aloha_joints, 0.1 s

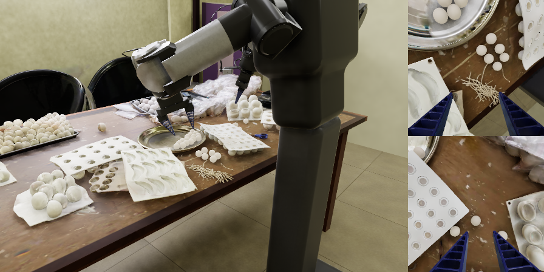R joints -26 -29 3 -112 -34 103 -98, 407 -233 135, 33 15 -93, 52 -85 5, 37. L joints -47 51 -36 -92 81 96 89, 323 181 129, -22 -27 -94, -60 -72 35, 69. Camera -464 896 543, 64 -67 -38, -72 -69 0
[-0.824, 0.890, -0.631, -1.604, 1.422, 1.676, 1.559, 0.67, -0.458, -0.505, 0.061, -1.952, -0.602, 1.791, -1.713, 0.36]

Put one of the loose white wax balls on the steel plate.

[-0.790, 1.073, -0.623, -1.639, 1.540, 1.649, 1.652, 0.68, -0.598, -0.514, 0.187, -1.661, -0.621, 1.823, -1.835, 0.35]
